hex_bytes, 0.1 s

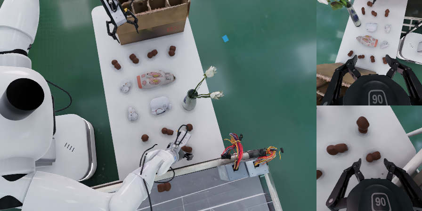R 134 1283 83, 33 93 18, 84 -20 -50, 82. L -144 1046 601, 33 84 -43, -88 12 -46, 98. Camera 1333, 0 97 24, 100 0 0

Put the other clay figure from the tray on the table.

8297EA6ED82D7E27302A1800800800800800800000
